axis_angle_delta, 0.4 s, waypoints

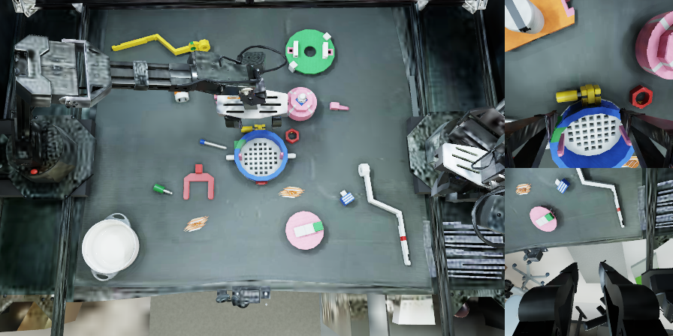R -136 -334 270, -27 26 -93, -29 -94 -18, 21. L 66 -13 64, -1 -12 -99, -4 -99 12, 66. Camera -264 -1 990, 24 0 -97, -1 -100 0

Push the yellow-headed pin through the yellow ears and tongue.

right position: -0.5 0.3 -0.9; rotation: -0.74 -0.67 0.04 2.1; gripper: 2.1
left position: 0.4 0.2 0.6; rotation: -0.73 -0.25 0.63 3.5; gripper: 6.7
